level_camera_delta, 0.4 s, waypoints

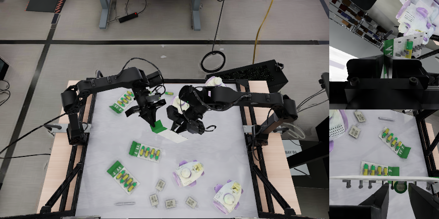R 45 768 260, -60 70 -39, -79 -58 18, 20. L -41 748 279, 39 28 -88, 69 54 48, 1. Camera 1031, 0 91 42, 100 -1 0

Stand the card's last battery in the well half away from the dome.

R500500501500501500480 L500500500500500500499
